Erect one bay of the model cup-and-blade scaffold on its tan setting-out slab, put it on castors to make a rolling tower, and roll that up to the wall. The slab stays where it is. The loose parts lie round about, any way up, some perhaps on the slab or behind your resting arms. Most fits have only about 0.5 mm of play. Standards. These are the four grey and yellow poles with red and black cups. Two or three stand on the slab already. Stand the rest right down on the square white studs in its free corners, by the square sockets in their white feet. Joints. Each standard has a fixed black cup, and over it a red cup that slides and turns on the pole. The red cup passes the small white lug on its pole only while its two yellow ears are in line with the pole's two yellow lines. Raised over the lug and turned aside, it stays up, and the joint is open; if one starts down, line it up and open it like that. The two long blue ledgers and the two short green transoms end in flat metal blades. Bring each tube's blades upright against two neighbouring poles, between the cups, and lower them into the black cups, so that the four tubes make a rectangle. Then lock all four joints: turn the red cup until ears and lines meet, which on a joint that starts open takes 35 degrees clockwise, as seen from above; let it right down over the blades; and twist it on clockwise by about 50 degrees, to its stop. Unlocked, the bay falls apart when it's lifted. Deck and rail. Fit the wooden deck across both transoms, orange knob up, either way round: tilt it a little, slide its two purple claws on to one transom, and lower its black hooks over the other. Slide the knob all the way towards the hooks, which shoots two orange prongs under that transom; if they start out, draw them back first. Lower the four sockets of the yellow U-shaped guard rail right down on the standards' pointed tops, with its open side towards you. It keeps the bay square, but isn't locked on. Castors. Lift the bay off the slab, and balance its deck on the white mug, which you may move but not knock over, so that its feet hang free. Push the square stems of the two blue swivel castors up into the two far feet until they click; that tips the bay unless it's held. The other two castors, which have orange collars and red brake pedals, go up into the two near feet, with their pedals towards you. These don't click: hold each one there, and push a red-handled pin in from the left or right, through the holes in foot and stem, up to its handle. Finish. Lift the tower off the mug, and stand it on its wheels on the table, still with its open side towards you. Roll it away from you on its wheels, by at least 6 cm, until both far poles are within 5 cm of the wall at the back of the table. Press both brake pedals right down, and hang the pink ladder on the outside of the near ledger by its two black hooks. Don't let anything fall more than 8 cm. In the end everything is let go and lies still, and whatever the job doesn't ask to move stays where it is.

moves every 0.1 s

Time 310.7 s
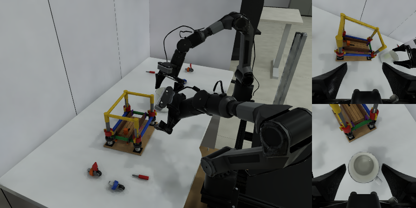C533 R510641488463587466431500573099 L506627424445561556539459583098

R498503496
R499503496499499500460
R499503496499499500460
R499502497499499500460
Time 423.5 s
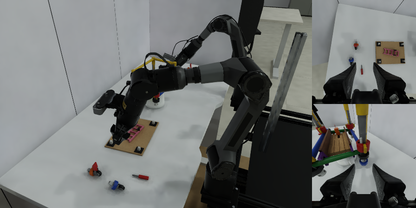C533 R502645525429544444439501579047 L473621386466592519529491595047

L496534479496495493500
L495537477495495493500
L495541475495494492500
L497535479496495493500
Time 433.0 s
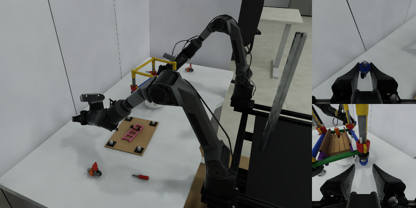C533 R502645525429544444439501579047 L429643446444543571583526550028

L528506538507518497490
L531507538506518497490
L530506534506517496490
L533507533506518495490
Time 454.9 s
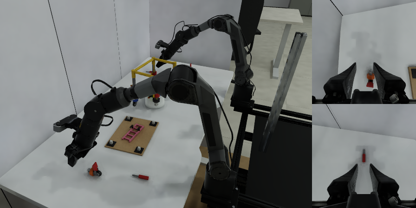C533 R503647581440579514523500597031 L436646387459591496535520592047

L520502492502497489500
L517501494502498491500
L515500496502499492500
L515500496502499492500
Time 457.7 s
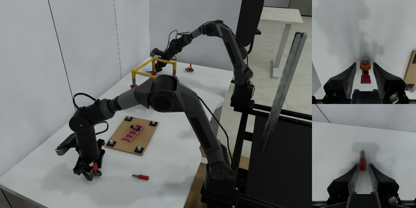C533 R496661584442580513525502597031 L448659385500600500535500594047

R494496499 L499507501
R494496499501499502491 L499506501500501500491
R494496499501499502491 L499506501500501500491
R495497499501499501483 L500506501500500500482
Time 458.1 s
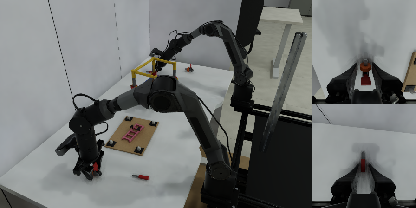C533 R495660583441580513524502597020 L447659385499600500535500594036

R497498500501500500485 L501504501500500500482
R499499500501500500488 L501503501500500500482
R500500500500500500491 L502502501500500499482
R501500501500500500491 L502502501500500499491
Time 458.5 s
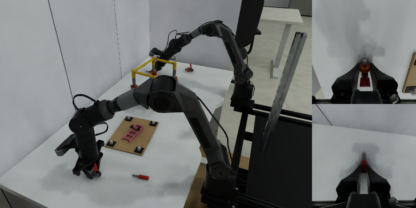C533 R494660583440579514524501597011 L447660385499600500535500593027

R501501500500500500495 L502502501500500499491
R501501500500500500495 L502502501500500499491
R503490500500500500495 L502490500500500502490
R505479500 L502478499500500505490
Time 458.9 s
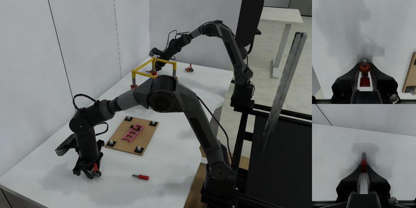C533 R494659583441579514524501597011 L448659385499600500536500593027

R506470499 L501469499501500511490
R506463498 L497461498502499517490
R505472500 L495469498501499514490
R504483501 L495481498501499509490
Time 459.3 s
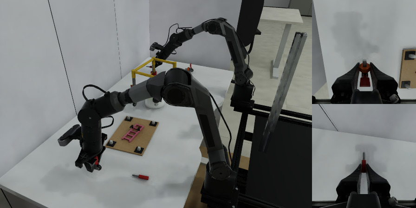C533 R495651583441579514523500597011 L448652385487599501536504593027

R503492501 L497489498500499504490
R503495501 L498492498
R502494502 L498492498
R502495502 L498492498
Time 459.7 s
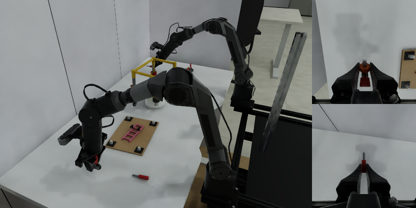C533 R495650583441579513523501597011 L448651385486599501535504593027

R501496501 L498493498
R500498501 L498495499
L499497499
L499498499
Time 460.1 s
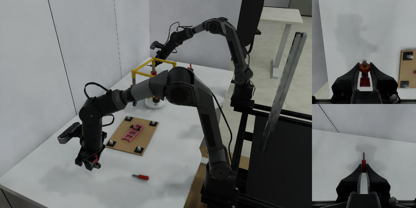C533 R496649583440579513523501597011 L448650385484599501535504594027

L499499499
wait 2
L512500508501497500490
L524501516501494499490
L534504523501491498490
L526505519501493498490
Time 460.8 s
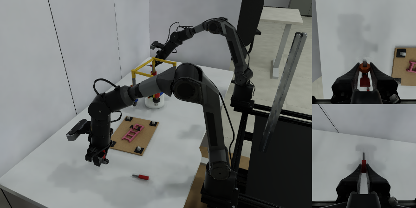C533 R495649583440579514523501597011 L455649390485599501528503596027

L527505519501493498490
L530505520501492498490
L536505524501490497490
L527505517500493498490
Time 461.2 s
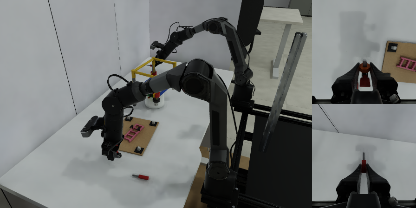C533 R495649583440579514523501597011 L464649397487599500519502598027

L527505517500492498490
L531505519500492498490
L537505523501490497490
L528505517501493498490
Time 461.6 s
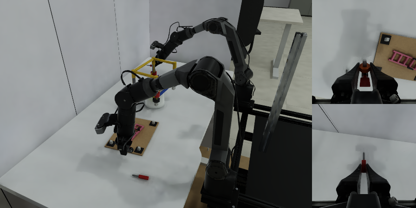C533 R495649583440579514523501597011 L474650403489599500510501599027

L527505517501492498490
L531505519500492497490
L537505522500490497490
L528505516500492497490
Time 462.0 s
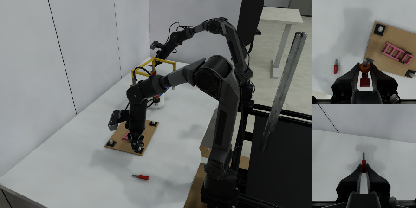C533 R495649583440579514523501597011 L483650410490600500501500600027

L530505515500492497490
L533505517500492497490
L539505520500490496490
L530505514499492497490
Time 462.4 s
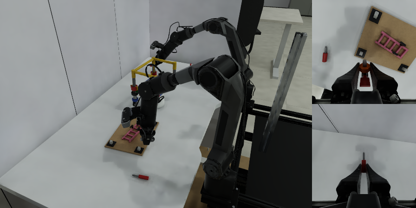C533 R495649583440579514523501597011 L491651416492600500493499600027

L530505513499492496490
L534505516499492496490
L539506519499490496490
L531505512499492496490
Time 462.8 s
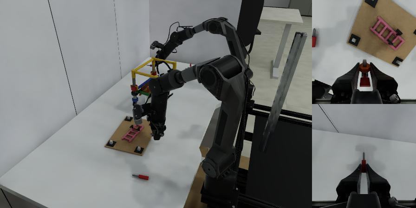C533 R495649583440579514523501597011 L501651424493600501482498598027

L532505512499492496490
L535505514499492496490
L541505518499490495490
L531505512498491496490
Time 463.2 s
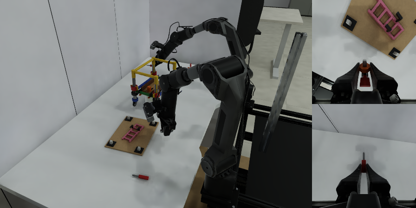C533 R495649583440579514523501597011 L511651430495600502474497596027

L531507511498491496490
L532508512498491495490
L532509513498492495490
L528509512498493496490
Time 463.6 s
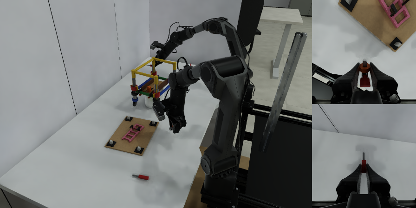C533 R495649583440579514523501597011 L520652435497600502466497594027

L520507509498495497490
L512511506498496497490
L507514503499498498490
L506516502
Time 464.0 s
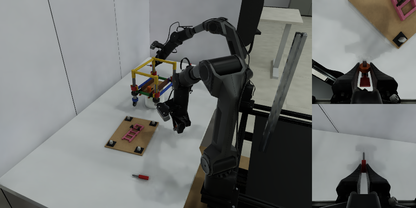C533 R495649583440579514523501597011 L523654437498600501462498592027

L506516501
L506517498498499498490
L506514497497499498490
L505514496497500498490
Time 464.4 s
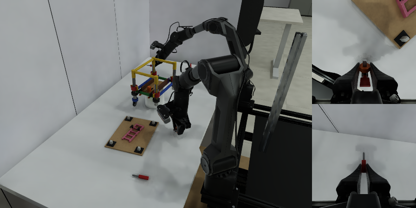C533 R495649583440579514523501597011 L523657438498600501461498592027

L505514496497500498490
L504514496498500498490
L504512496
L504509496
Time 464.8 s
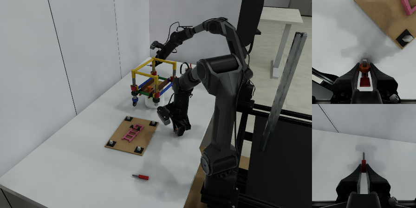C533 R495649583440579514523501597011 L523659438498600502461498592028

L504508495497500498490
L504508495497500498490
L504507495497500498490
L504507495497500498490
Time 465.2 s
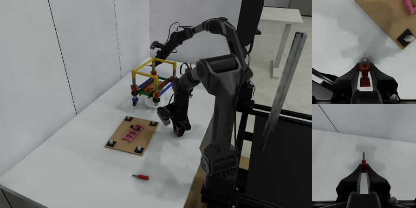C533 R495649583440579514523501597011 L523660437498600501461499592028

L504506496
L503504497
L502503497
L502503497
L502503498
L502503498
L502503498
L502502498
L502502498
L501502498
L501502499
L501502499
L501502498
L501502498
L501502499
L501502499
L501502498499500500521
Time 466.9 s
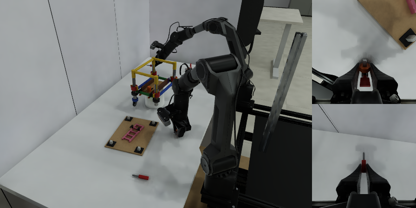C533 R495649583440579514523501597011 L523660437499600501461499592028

L501502498499500500521
L501501499500500500514
L499498503
L499498503
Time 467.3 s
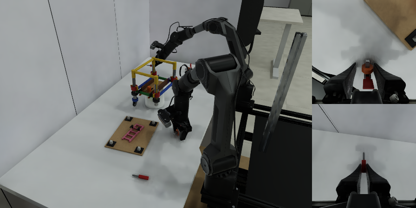C533 R495649583440579514523501597011 L524661436500600498461502592047

L499498503
L499498503
L498498503
L499498503
L499485503503501501500
L498472503503501500500
L497468501509502496500
L495466500516503494500
L493472500520503492491
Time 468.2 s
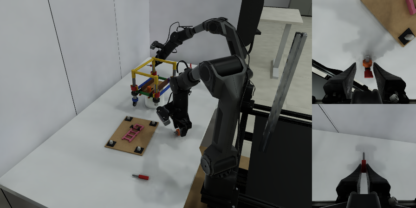C533 R495649583440579514523501597011 L525655435507600506462497592045

L494479498521504491491
L494483498522504491495
L493484500523504492500
L492484500523504493500
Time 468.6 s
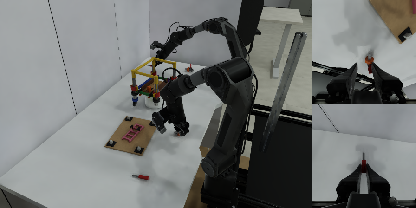C533 R495649583440579514523501597011 L525652432520595524462485591039

L492484500523504493500
L494485502516503497500
L497487503510503500500
L498489502505501501500
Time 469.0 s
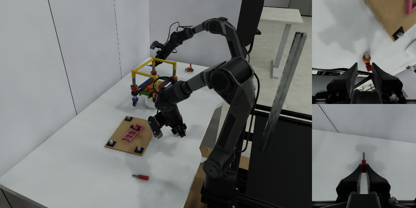C533 R495649583440579514523501597011 L523650432527588540462472588039

L498491501503501502500
L497491501502501502500
L497491501502501502500
L497492501
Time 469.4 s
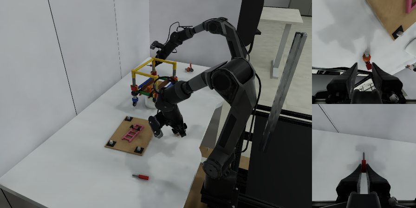C533 R495649583440579514523501597011 L523649432527587541462471588039

L497494502
L497496502
L497498501
L498499500
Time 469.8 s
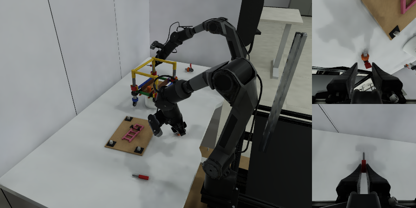C533 R495649583440579514523501597011 L523648433527587542462470587039

hold
hold
hold
L503513507
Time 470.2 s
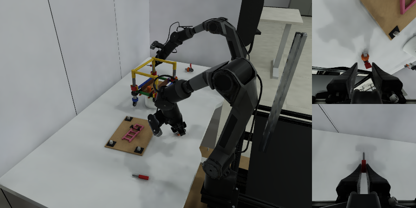C533 R495649583440579514523501597011 L523648433527587541463470588039

L507526514
L508531516
L508531514
L506520508
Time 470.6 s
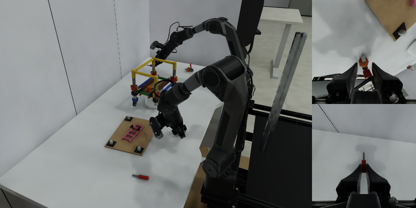C533 R495649583440579514523501597011 L524655437526587542464469588039

L505512503
L504508500
L504507499
L504507498499499499491
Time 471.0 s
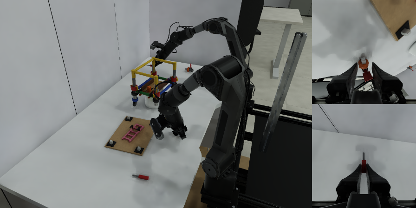C533 R495649583440579514523501597011 L525657438526587542464469588037

L503505499499499499491
L501503499500499499482
L500501500500499500482
L500501500500500500482
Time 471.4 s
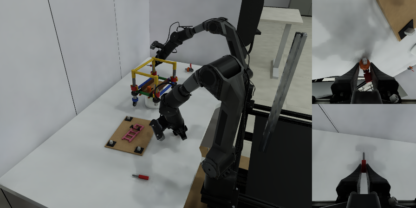C533 R495649583440579514523501597011 L525658438526587542463469588029

L500501499500500500491
L500501499500500500491
L499490498499500500491
L498479497
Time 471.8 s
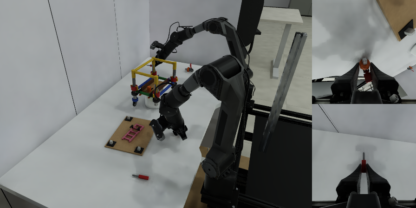C533 R495649583440579514523501597011 L525657438526587542462470587029

L497469496
L496462497
L497471498
L497482499
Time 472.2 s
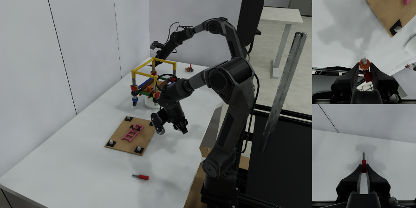C533 R495649583440579514523501597011 L525650437527587541462470588029

L497490500
L497492501
L497492502
L496492502
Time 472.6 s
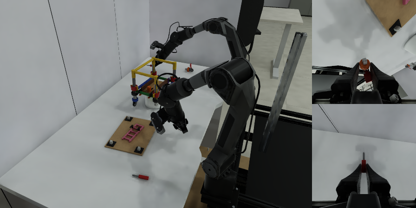C533 R495649583440579514523501597011 L525649436527587541462471588029

L497493501
L498496500
hold
hold
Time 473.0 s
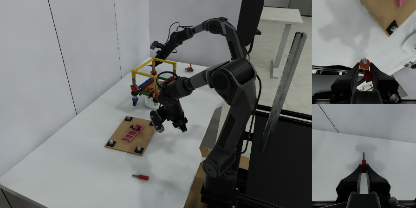C533 R495649583440579514523501597011 L524647437526587541463470588029

hold
R510501489496499500490 L500485501505499502490
R519503478493497499490 L500470501509500503490
R527504469490495499490 L501459501512500504490
R521502474491496500490 L502467502510500502490
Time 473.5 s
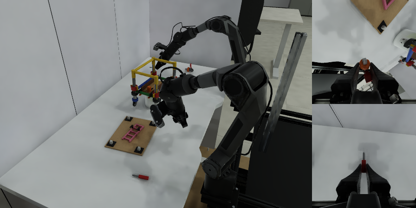C533 R500650578441581508522506597011 L524640436523585547464462585029

R521501473491496501490 L502467502511500503490
R523501471490496501490 L502463502512500503490
R528502466489495500490 L502457503514501504490
R521501473491495500490 L502466503511501503490
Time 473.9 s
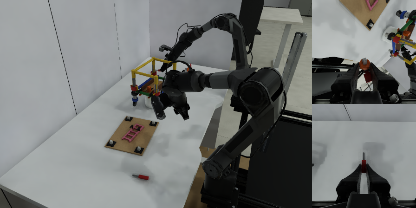C533 R508651570441581498518516597011 L524628436519580558466450580029

R521501472491495500490 L502466503511501503490
R524501470490495501490 L502462503512501503490
R528502466488495501490 L502456503514501504490
R521501473490495501490 L502465503511501503490
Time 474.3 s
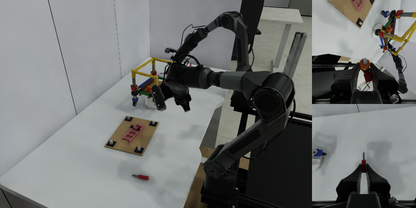C533 R517651560442580485514528595011 L524614436515572568469439572029

R521501472490495501490 L500465506511501504490
R524501468489495501490 L498462508513501506490
R529502463488494500490 L496456509515501507490
R521501472491495500490 L498468508512501505490
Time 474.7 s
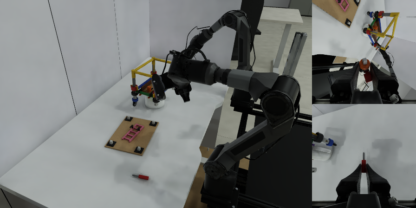C533 R525652551443578474509538592011 L523603438511564576473428564029

R521500472491495501490 L492478515510502507490
R524500469489495501490 L486484523509502510490
R528501464487495501490 L480484530509502513490
R520500472490496501490 L483488524507501510490
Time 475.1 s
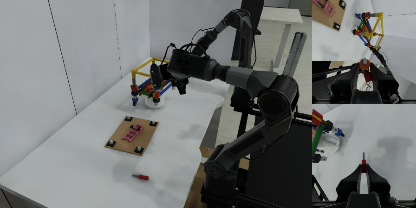C533 R532653543445575463506547588011 L520597443507559581483421559029

R521500471490495501490 L482491527507500510490
R524500469489495501490 L480491531508500512490
R529500463487494501490 L477490537509500514490
R521499471490496502490 L482492528507500510490
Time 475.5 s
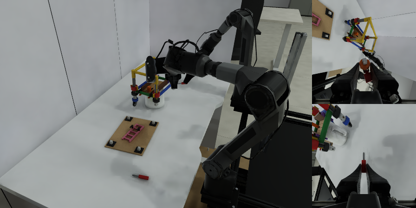C533 R539654535447571454503555583011 L515595451501554584493416554029

R510497482494497502490 L482492530506499511490
R503497491497499502490 L481491535507499514490
R501497495 L480491538507499515490
R501497495 L480492540507498517490
